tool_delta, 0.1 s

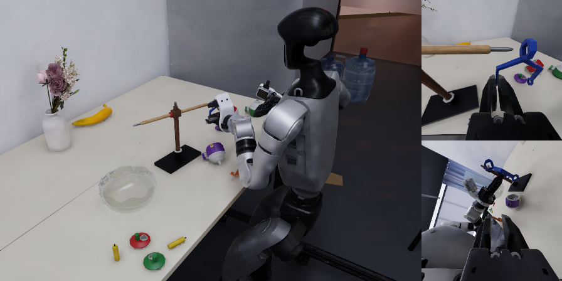R 159 583 1131, -82 8 -57, -18 91 38, 17. L 2 583 1104, -54 25 80, 83 0 56, 3. Camera 718, 0 52 85, 100 0 0

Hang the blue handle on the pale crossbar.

R500500500500500500499 L502499500500500500497
